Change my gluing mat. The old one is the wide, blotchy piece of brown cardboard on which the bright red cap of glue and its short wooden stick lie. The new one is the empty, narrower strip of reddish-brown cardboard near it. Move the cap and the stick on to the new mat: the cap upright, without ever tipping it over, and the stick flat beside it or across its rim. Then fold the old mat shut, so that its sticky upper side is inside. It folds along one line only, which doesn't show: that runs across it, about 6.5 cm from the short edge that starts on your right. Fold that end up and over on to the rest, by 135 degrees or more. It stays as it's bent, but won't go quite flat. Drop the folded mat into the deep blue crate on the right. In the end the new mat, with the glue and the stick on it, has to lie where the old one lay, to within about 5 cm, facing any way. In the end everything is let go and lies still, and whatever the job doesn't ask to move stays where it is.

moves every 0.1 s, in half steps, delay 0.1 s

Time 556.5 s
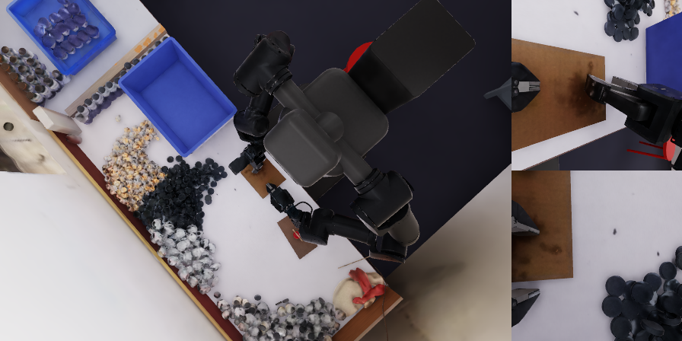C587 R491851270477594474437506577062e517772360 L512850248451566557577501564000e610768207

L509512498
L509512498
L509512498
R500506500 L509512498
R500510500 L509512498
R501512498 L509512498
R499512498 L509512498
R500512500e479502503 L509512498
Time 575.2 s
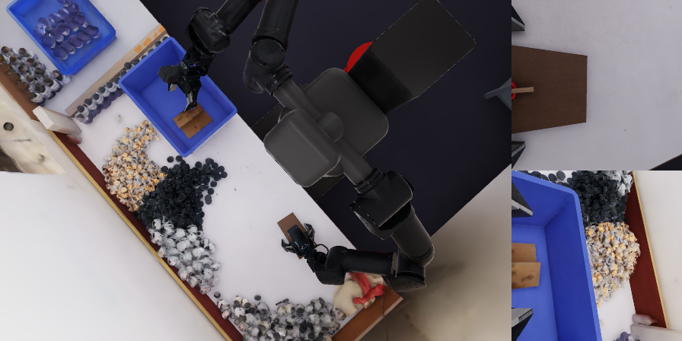C587 R427801324451568446439518577095e517727396 L537857200473588539583501556104e616753191

R501470504 L507494498501498498491
R501478504 L505496497500500500494
R501484504 L505498497500500500490
R501484502 L505498497500500500492
R499482502 L505498497500498500493
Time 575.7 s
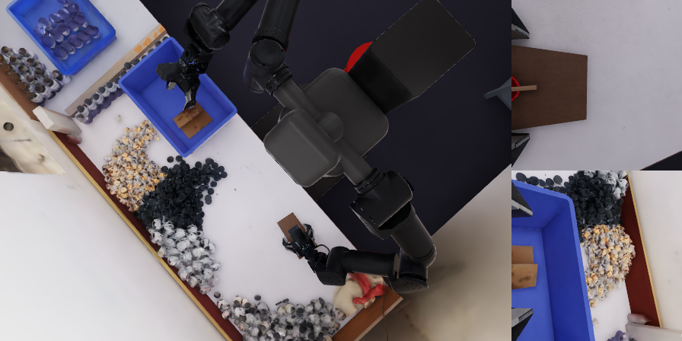C587 R427796324451568446439518577095e518725397 L538855200473588539583500556094e617752191

R499484502 L505500497
R501486502 L505500497498498499489
R501486502 L505500497498500499490
R501486504 L505500497498500499492
R499492504 L503502495500498500494
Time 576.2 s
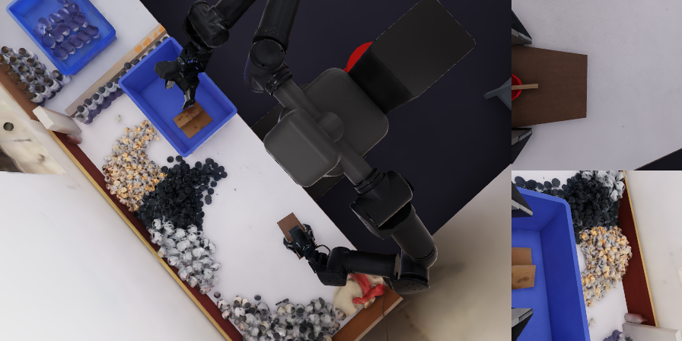C587 R426792324451568446439518577095e518723397 L538855200473588539583500556088e617751191

L503504497500498500494
L503504497499498498494
L503504495499500498504
L503502495
L505502497
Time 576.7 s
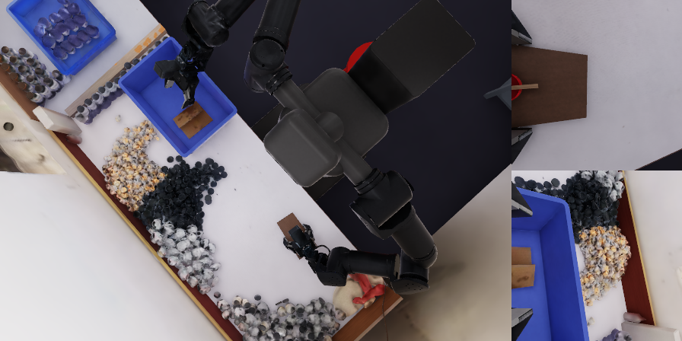C587 R426792324451568446439517578095e518723397 L538855199473588539583500556088e617751191

L505504497
L504502499
L498494508
L493486519
L478486542
L468490560
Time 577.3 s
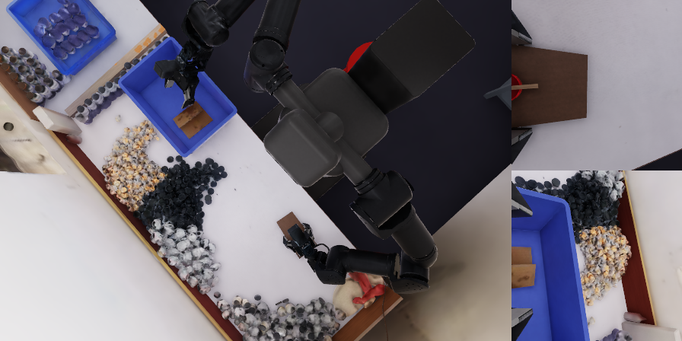C587 R426792324451568446439517578095e518723397 L537854201474589538583500556088e617751191

L474494549
L474496551
L469498556
L472494552
L471494548
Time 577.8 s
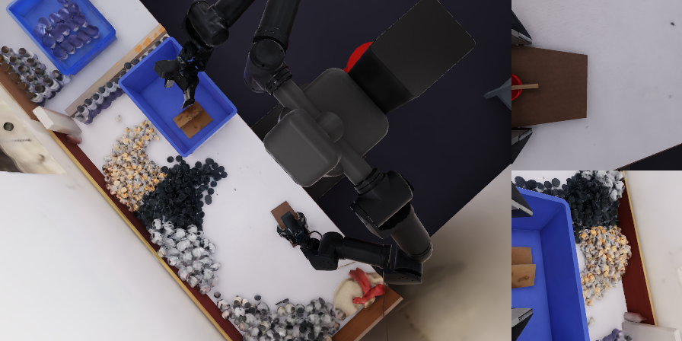C587 R426792324451568446439517578095e518723397 L531854214474589538583500556088e615756195

L466496551
L470492550
L471494548
L467496553
L470492550
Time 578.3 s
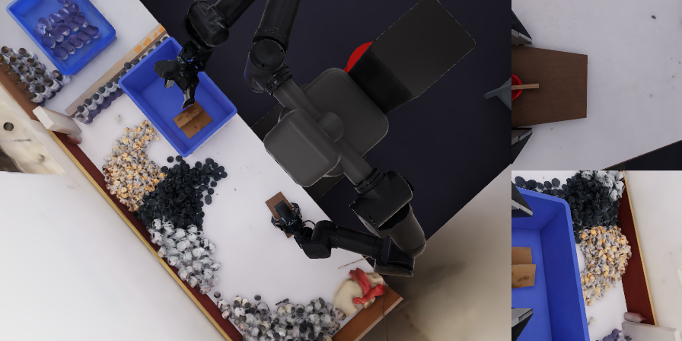C587 R426792324451568446439517578095e518723397 L524854226474589538583500556088e612762199

L471494548
L465496553
L473492549
L473494547
L466496551
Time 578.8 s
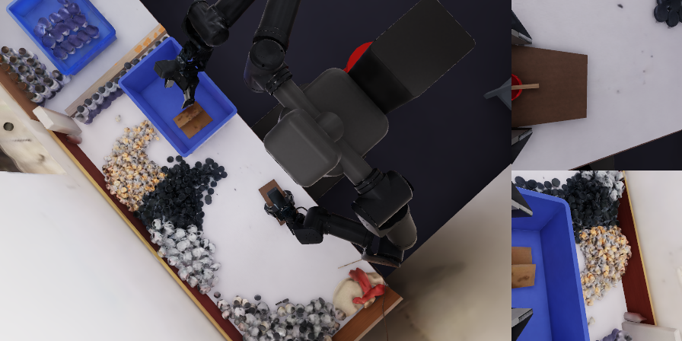C587 R426792324451568446439517578095e518723397 L518853236474589538583500556088e607768204

L473494549
L473494547
L467496553
L473494549
L474496545
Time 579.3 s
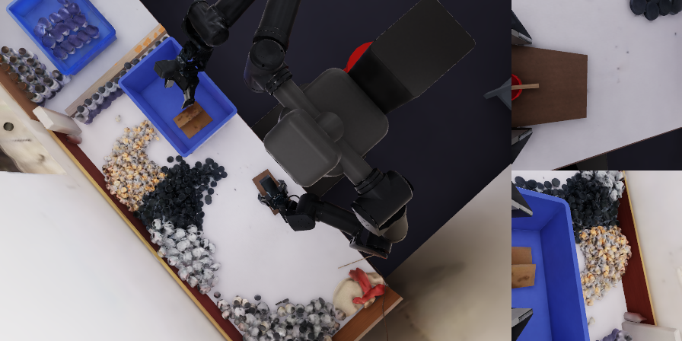C587 R426792324451568446439517578095e518723397 L511853249474588539583500556088e600774211

L469500546
L473494547
L478496536
L480498530
L479496534
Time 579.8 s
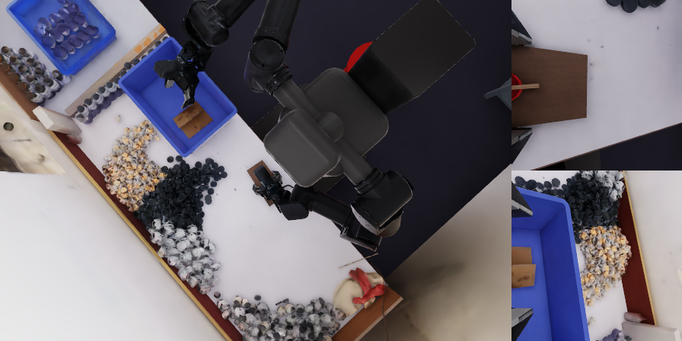C587 R426792324451568446439517578095e518723397 L506853257474589538583500556088e595777215

L485498527
L486498521
L491498512
L491500510
L491502510
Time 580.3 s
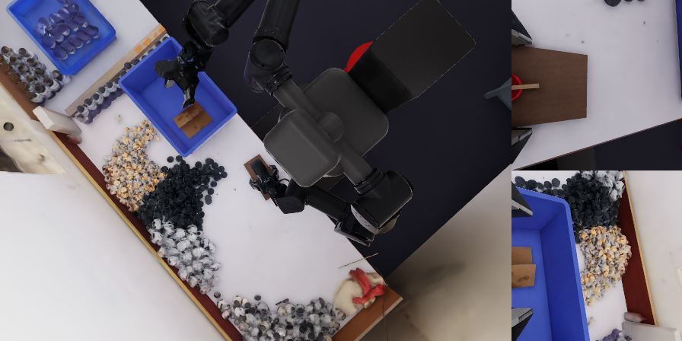C587 R426792324451568446439517578095e518723397 L503853262474588539583499556088e592779219

L490502514
L491502512
L491502510
L492500506
L495498503
